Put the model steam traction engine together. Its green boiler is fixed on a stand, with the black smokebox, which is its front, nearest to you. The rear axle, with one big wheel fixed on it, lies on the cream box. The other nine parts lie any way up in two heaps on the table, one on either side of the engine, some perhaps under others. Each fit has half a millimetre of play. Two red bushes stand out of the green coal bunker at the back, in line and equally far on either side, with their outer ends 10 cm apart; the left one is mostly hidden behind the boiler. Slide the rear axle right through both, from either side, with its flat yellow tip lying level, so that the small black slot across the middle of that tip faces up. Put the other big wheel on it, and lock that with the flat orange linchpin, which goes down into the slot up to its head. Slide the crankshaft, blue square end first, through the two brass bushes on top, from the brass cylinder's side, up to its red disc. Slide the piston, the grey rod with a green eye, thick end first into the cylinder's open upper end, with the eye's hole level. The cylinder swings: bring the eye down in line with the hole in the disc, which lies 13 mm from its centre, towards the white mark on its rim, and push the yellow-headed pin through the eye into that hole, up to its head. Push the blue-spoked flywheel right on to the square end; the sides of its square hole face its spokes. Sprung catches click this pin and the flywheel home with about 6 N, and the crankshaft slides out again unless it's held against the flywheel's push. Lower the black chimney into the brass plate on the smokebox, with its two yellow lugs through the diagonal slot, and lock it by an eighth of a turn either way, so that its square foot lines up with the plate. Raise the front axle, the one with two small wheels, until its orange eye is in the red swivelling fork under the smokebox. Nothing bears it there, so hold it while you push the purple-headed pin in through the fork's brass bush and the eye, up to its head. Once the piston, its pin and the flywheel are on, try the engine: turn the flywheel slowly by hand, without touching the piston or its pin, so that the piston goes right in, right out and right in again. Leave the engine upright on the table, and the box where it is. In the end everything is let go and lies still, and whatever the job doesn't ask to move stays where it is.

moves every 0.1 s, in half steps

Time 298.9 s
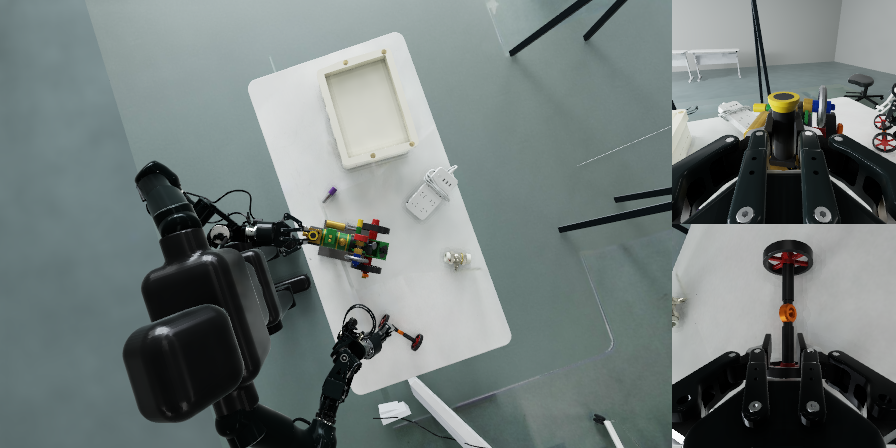C588 R548840172561579511453547425030e488760114 L486792253600503498502500600021e375769291

R516498501481506500500
R521496501485504499500
R527490507489502496500
R511506504494502498500
R508508507
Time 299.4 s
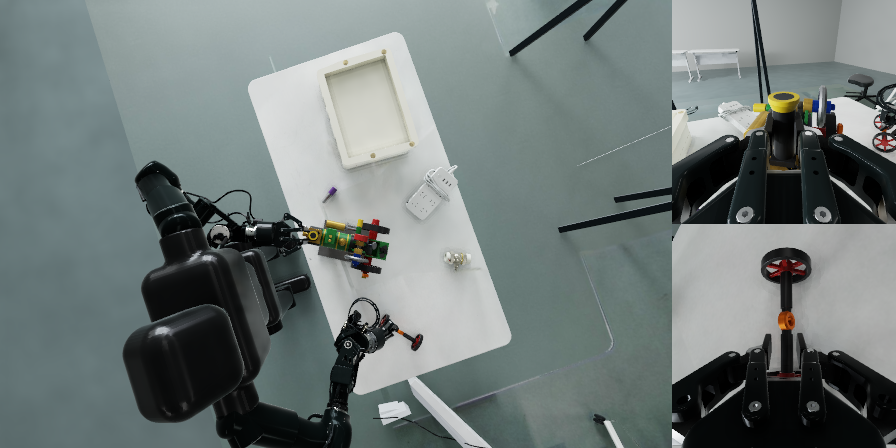C588 R550841172561579501451539422030e498753123 L486792253600503498502500600021e375769291

R501510503
R498514499
R497516501
R498516499
R496514501
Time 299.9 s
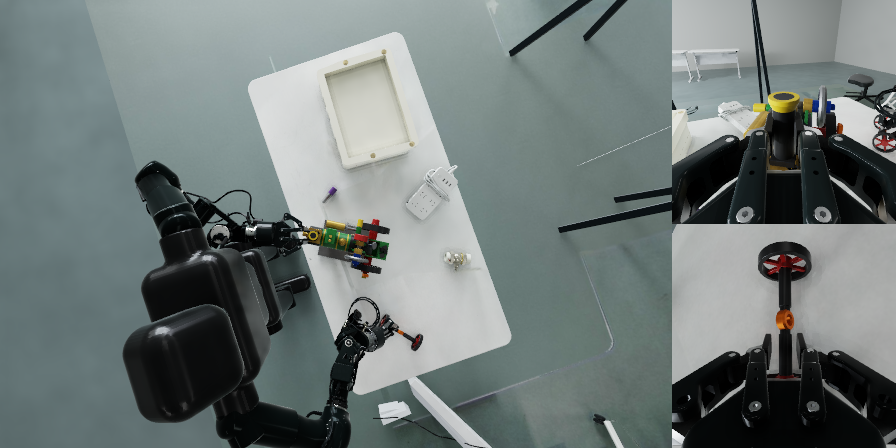C588 R551844172561579501451539422030e497755124 L486792253600503498502500600021e375769291

R496510499
R498506499
R500504500
R498504499499500502470
R497502501499500502470
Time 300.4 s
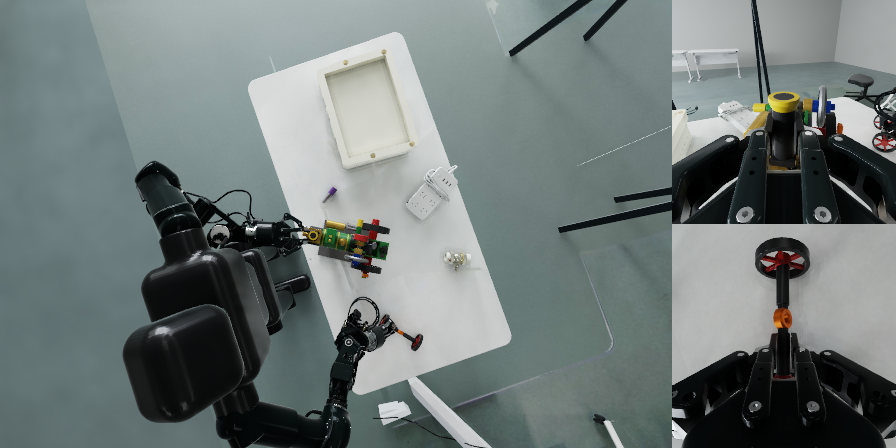C588 R551845172561579501451539422016e497756124 L486792253600503498502500600021e375769291

R500502500500500500483e494508498
R500502500500500500485e492508497
R497504497499500502485
R498500499500500500485
hold
hold
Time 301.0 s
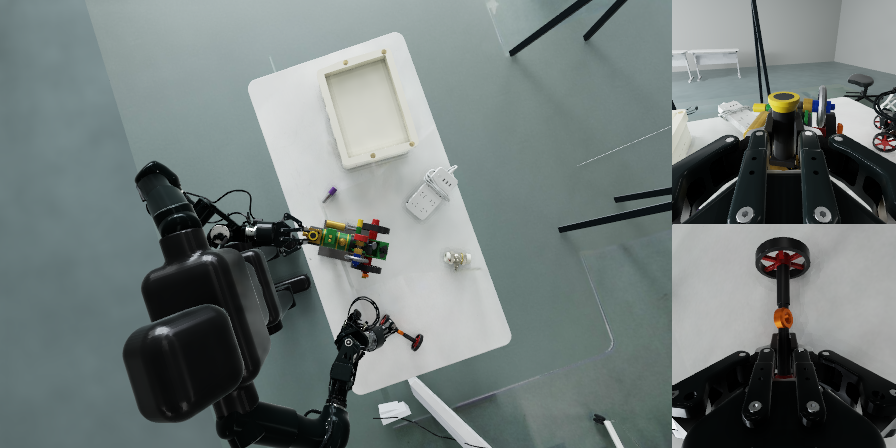C588 R551845172561579501451539422015e496757124 L486792253600503498502500600021e375769291

hold
hold
hold
R497472501
R497444501
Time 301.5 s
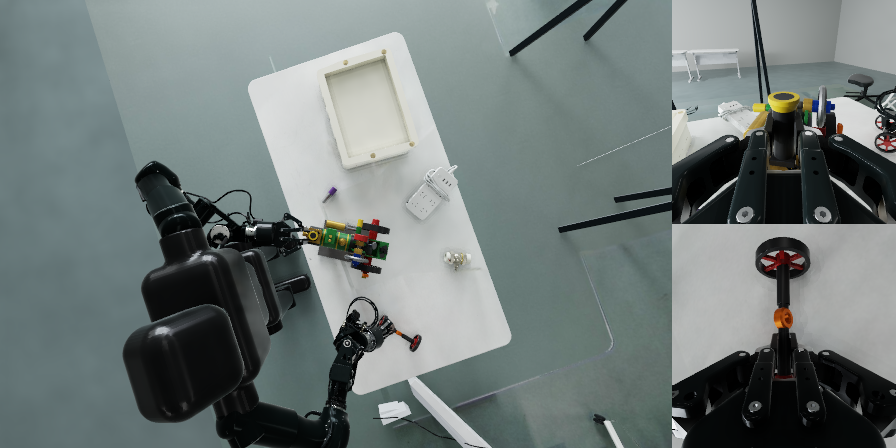C588 R549843172559580501450538422015e496755122 L486792253600503498502500600021e375769291

R485436512505488491490
R471442518508476484490
R446468518510470484490
R438482515510468484490
R434494514509470486490
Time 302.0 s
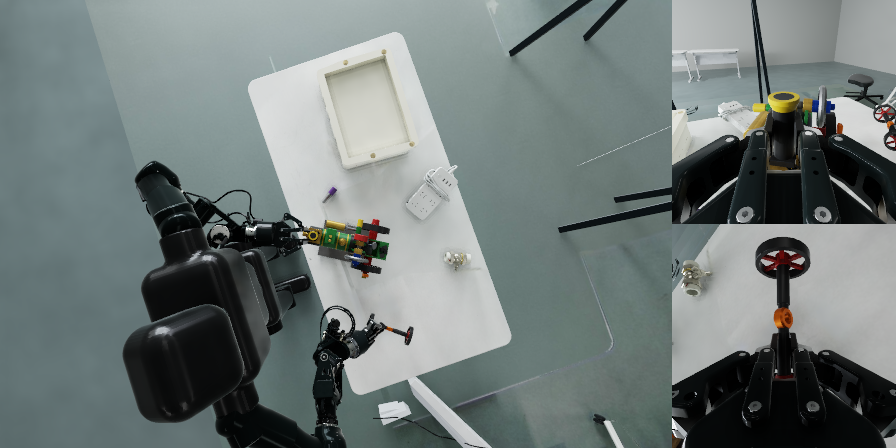C588 R539833177566572519473548416015e495749114 L486792253600503498502500600021e375769291

R435494516511470485490
R435496518511468485490
R434498516509470486490
R434496516509470486490
R435496518509468486490e461514470
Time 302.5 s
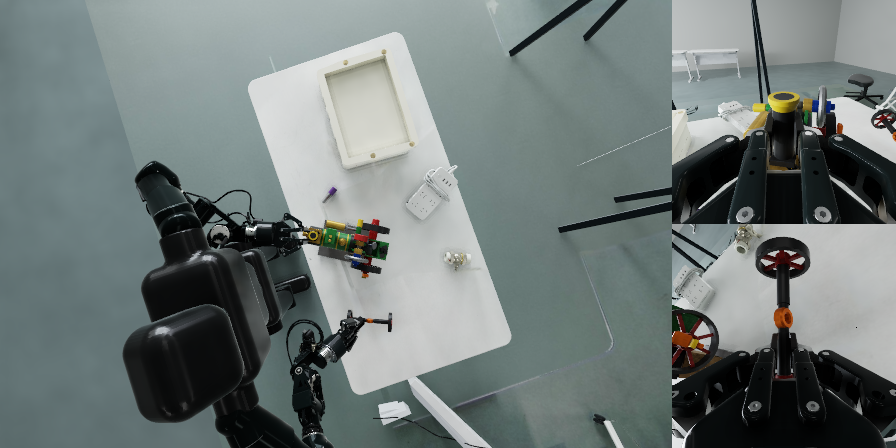C588 R522832182566560546505557418015e489750108 L486792253600503498502500600021e375769291

R435496516508468484490e457516471
R434502509507470485490
R433502511507470485490
R438498515508470484490
R437498519507468485490e467514485
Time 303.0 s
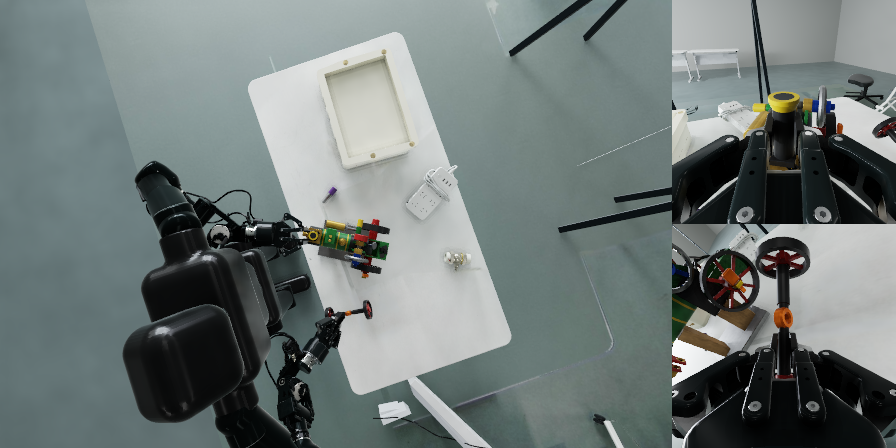C588 R505831187557546568537560429015e482753104 L486792253600503498502500600021e375769291

R436496521508468484490e463514483
R435502512505470485490
R434502516503468486490
R436496521503466484490
R438494521506466483490e479512495
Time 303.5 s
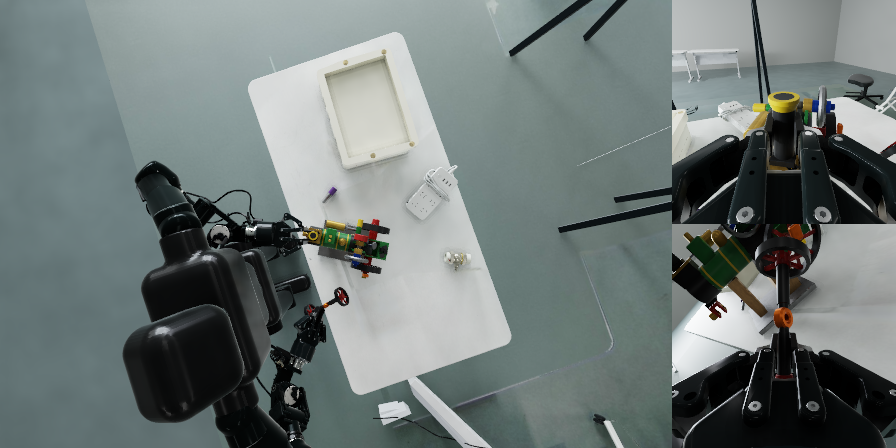C588 R488830193538536585564556447015e477756102 L486792253600503498502500600021e375769291

R440496526506468483490e478516497
R439504526503468486490
R441504537501466485490
R449500544499466483490
R455500552499468485490
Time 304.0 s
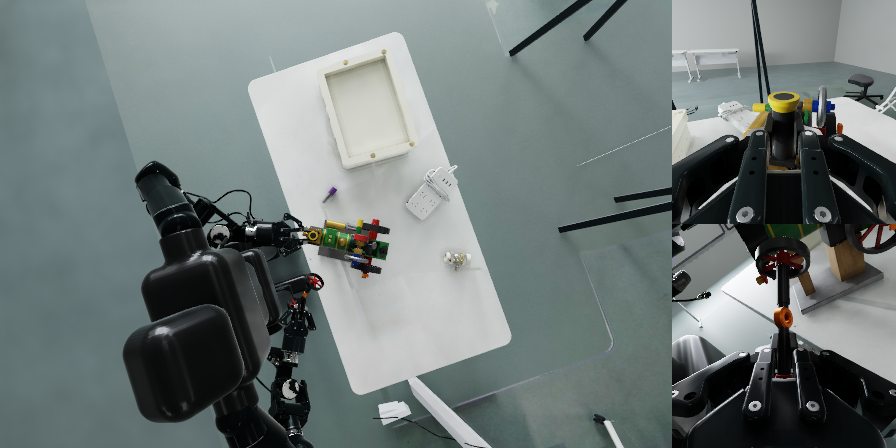C588 R471831202512531594586544474015e476760104 L486792253600503498502500600021e375769291

R460502556501466485490e513520525
R464502564496466486490e520518530
R468508563489468488490
R469500568487468494490
R469500568485470495490
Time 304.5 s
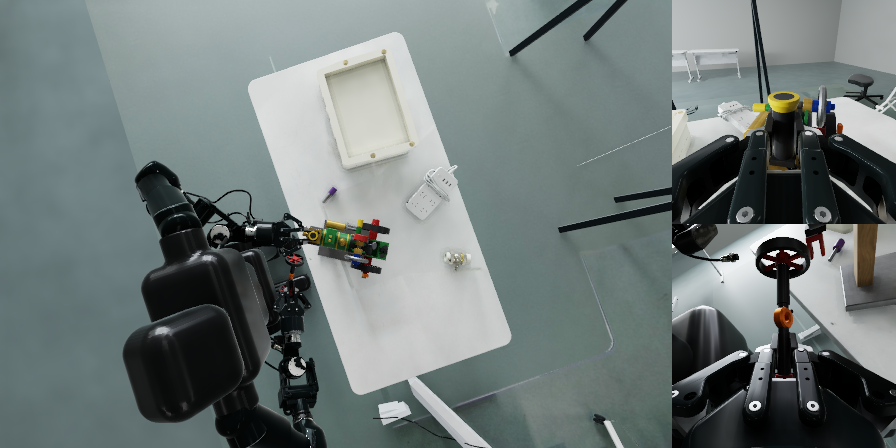C588 R461834216488542590593536496015e483764113 L486792253600503497502500600021e375769291

R469498568479476499490
R466500569475480506490
R468496571475486513490
R467496573474494514490
R465498573475496519490
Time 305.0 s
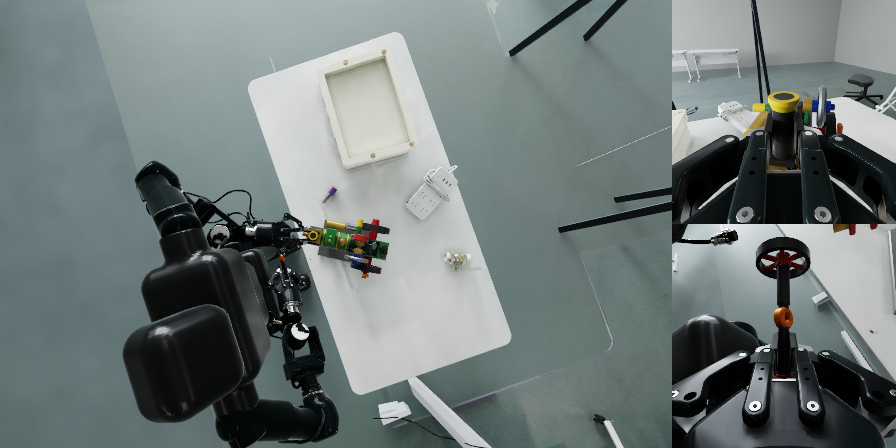C588 R453837231473562574589545495015e490768130 L486792253600503497503500600021e375769291

R464498575478498522490
R488502574476502521490
R500500574477502524490
R537494553487502515490
R563490532494500506490
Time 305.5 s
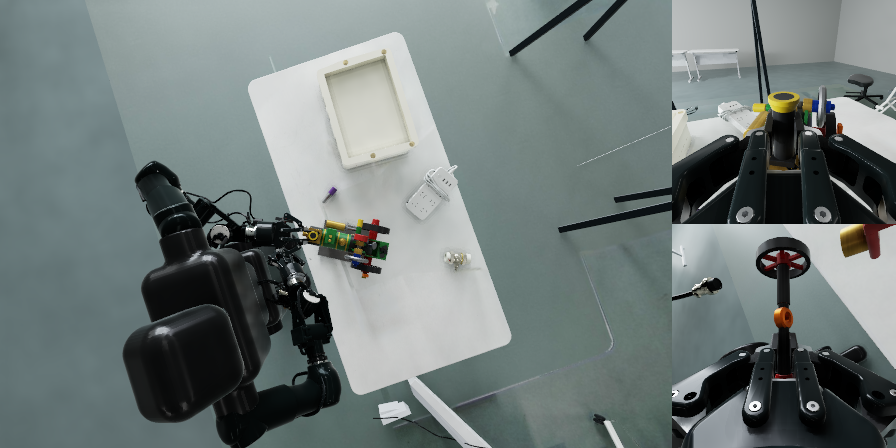C588 R454838244461569561579559484015e493769149 L486792253600503497503500600021e375769291

R569494515e537458529
R569496515e535456527
R568498512
R564498511
R548498508
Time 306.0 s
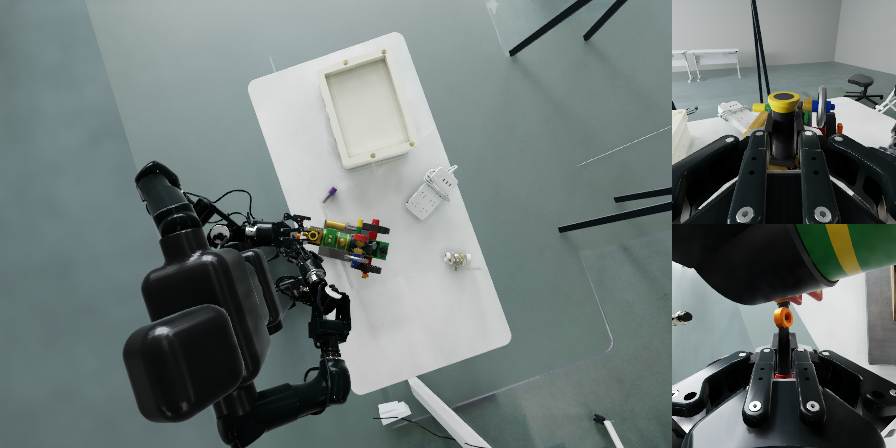C588 R469838246461569560579559483015e499762153 L486792253600503497503500600021e375769291

R535498508e515474518
R528498510e515472520
R528496510
R525496508
R519498506
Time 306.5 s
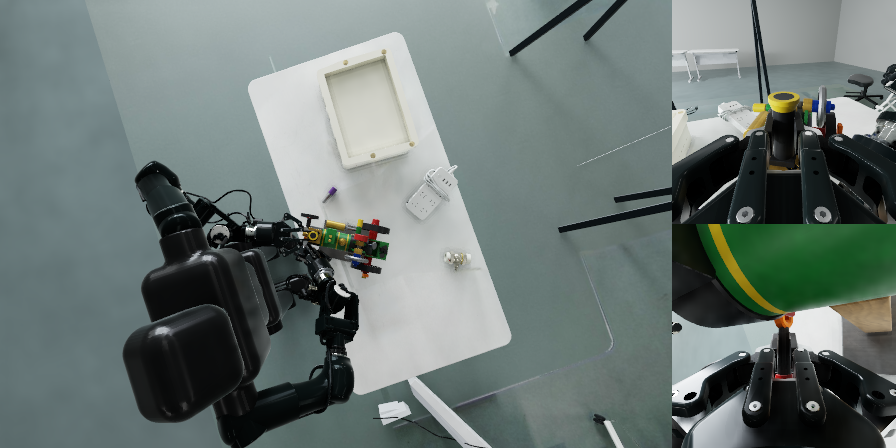C588 R474838247461569561579559483015e501758156 L486792253600503497503500600021e375769291

R517500506
R517498506e507484517
R517498506e507482517
R518496508
R510496508
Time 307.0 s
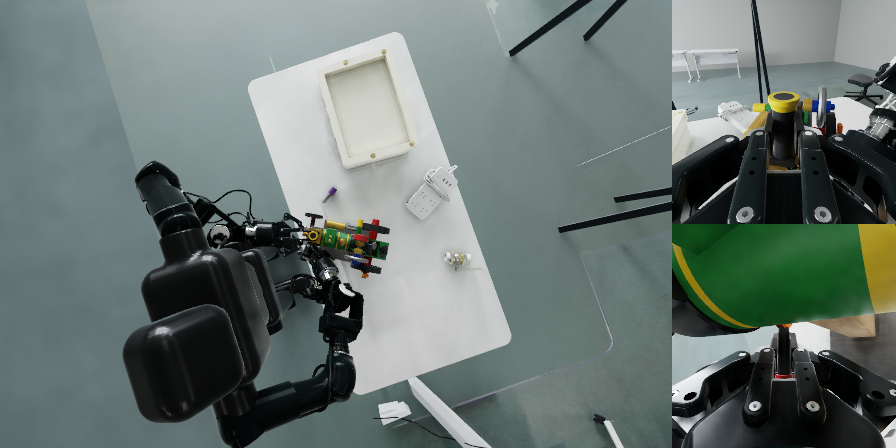C588 R478838248461569560579559483015e502756158 L486792253600503497503500600021e375769291

R503496505
R501496504
R503496505
R501498503
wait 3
R503496499497502501490
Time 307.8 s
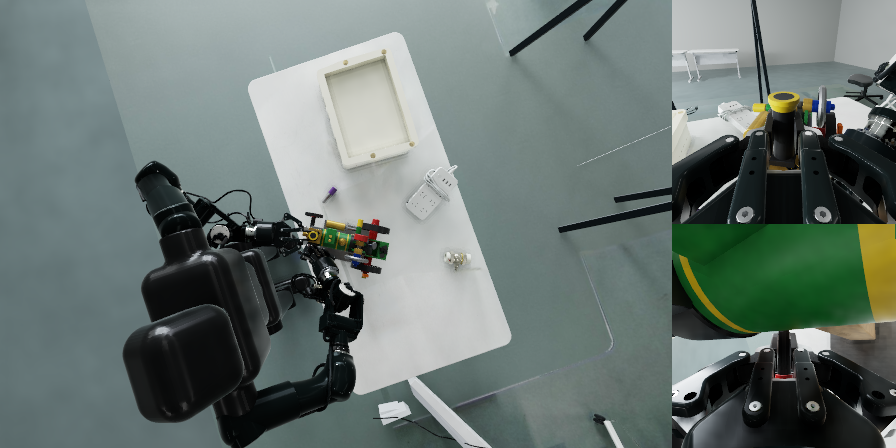C588 R478838248461569561579559483015e502756159 L486792253600503497503500600021e375769291

R505492497497504501490
R504492499
hold
hold
hold
R499496497
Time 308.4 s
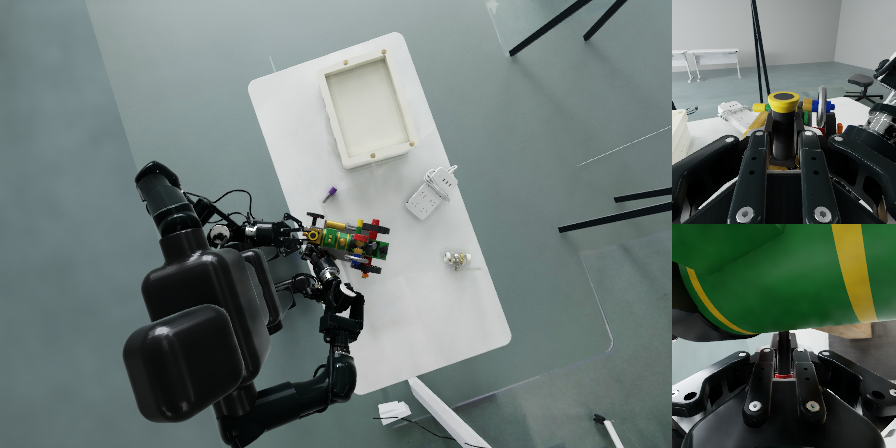C588 R479837248462570561578559481015e502755158 L486792253600503497503500600021e375769291

R497496497
R498496499
hold
R500494500
R500494500e506484506
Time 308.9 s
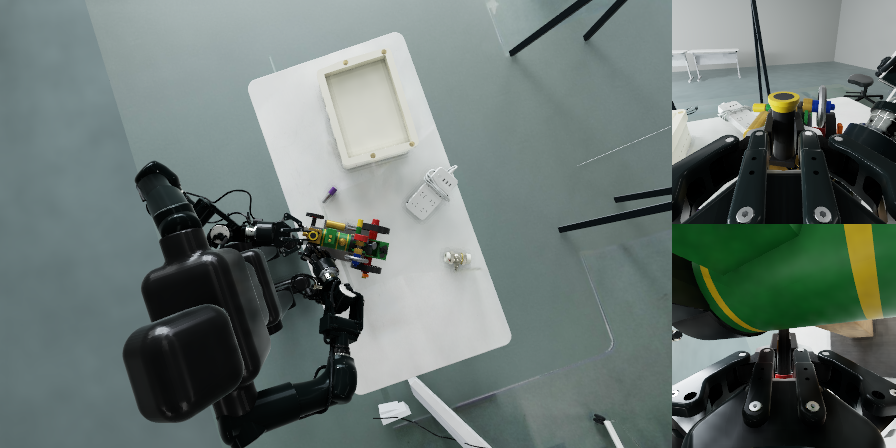C588 R479836248462570561578560481015e503754157 L486792253600503497503500600021e375769291

R500494500e508482507
R500492500
R497492501
R500494500
R500490500
